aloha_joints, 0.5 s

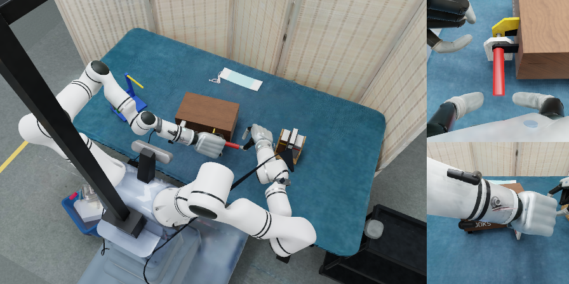R joints 8 -95 65 -103 31 24 -134, 394 -183 116, -14 63 -76, 99 16 -5, 35, tips -3 93 125, -15 122 151, -15 87 76, -34 78 72, -51 80 66. L joints -69 -98 -25 -102 15 30 143, 332 -77 108, 40 15 -90, 1 -99 -16, 22, tips 2 93 121, 21 117 148, 21 87 84, 37 78 73, 54 80 67. Camera -237 -341 1155, 48 22 -85, 42 -91 1
[-1.208, -1.707, -0.430, -1.780, 0.262, 0.523, 2.502, 0.21, 0.002, 0.093, 0.121, 0.021, 0.117, 0.148, 0.021, 0.087, 0.084, 0.037, 0.078, 0.073, 0.054, 0.080, 0.067, 0.133, -1.665, 1.142, -1.793, 0.544, 0.426, -2.343, 0.33, -0.003, 0.093, 0.125, -0.015, 0.122, 0.151, -0.015, 0.087, 0.076, -0.034, 0.078, 0.072, -0.051, 0.080, 0.066]

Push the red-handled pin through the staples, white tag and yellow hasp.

[-1.333, -1.453, -0.471, -1.852, 0.134, 0.421, 2.387, 0.58, 0.004, 0.085, 0.132, 0.020, 0.131, 0.151, 0.021, 0.087, 0.084, 0.037, 0.078, 0.073, 0.054, 0.080, 0.067, 0.158, -1.555, 1.205, -1.942, 0.560, 0.553, -2.223, 0.58, -0.004, 0.088, 0.131, -0.014, 0.130, 0.153, -0.015, 0.087, 0.076, -0.034, 0.079, 0.072, -0.051, 0.080, 0.066]
